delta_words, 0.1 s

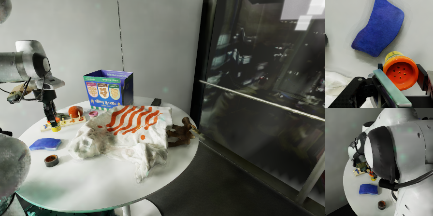R -492 400 637, 1 100 -1, -51 2 86, 51. Camera 497, 1 44 90, 100 -2 0

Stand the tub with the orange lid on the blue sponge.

R left 14 down 3 near 31 tipaway 1 cw 1 tipleft 1 close 41
